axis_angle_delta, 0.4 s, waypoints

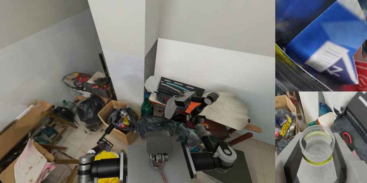R 475 -242 680, 62 42 -66, 56 -83 0, 23. L 529 373 112, -8 37 -93, 33 -87 -37, 82. Camera -88 80 1476, 63 -1 -77, -6 -100 -3

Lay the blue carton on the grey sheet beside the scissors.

right position: 0.0 0.0 0.0; gripper: 1.8
left position: -0.1 0.4 -0.7; rotation: 0.25 0.95 0.18 0.2
